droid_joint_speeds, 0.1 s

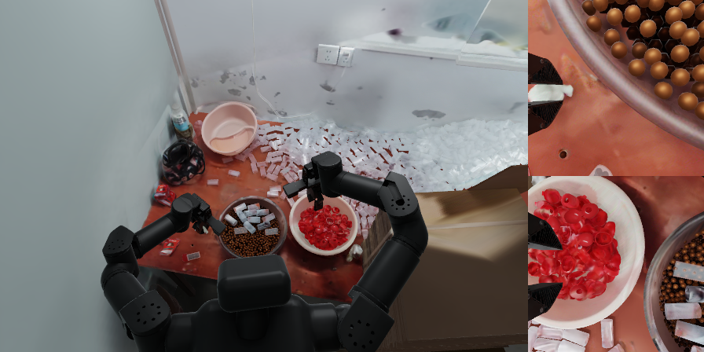R joints -112 -43 126 -96 -21 25 68, 501 -237 200, -4 -7 -100, 94 35 -6, 40. L joints -65 42 -89 -81 -26 5 -71, 486 242 28, 4 11 -99, -77 64 4, 20. Camera -93 -39 1322, 55 0 -84, -4 -100 -3

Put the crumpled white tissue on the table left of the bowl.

[0.00, 0.00, 0.00, 0.00, 0.00, 0.00, 0.00, 0.63, 0.03, -0.02, 0.05, 0.02, -0.07, 0.00, -0.04, 0.60]
